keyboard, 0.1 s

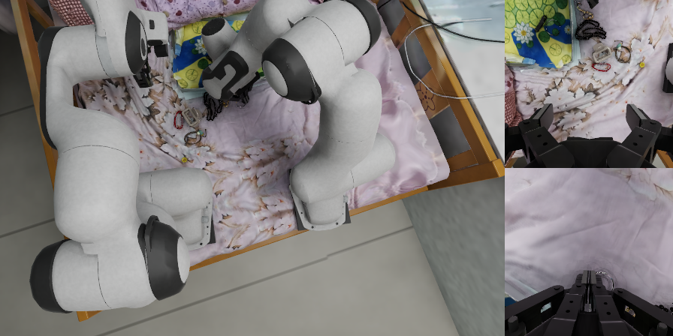R -27 1182 429, 23 93 -27, -74 -1 -67, 2. L -270 875 402, -2 100 -1, 12 -1 -99, 85. Camera 1214, 0 99 16, 100 0 0

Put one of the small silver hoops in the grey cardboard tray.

R> a5 r11 w14 q4 x1
